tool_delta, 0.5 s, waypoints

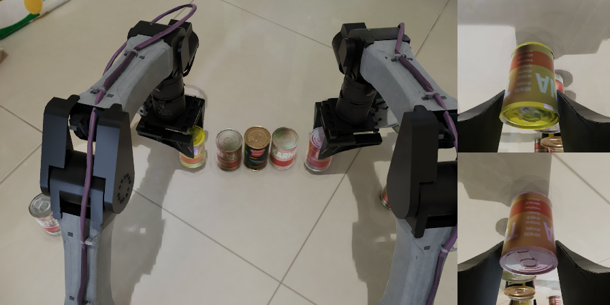R 184 723 484, 1 100 -2, 9 -3 -100, 53. L -73 725 488, -1 100 -3, 27 3 96, 53. Camera 806, 0 84 54, 100 0 0

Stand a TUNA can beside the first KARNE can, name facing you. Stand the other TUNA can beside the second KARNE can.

R499498500500499500460 L499502498499499500459
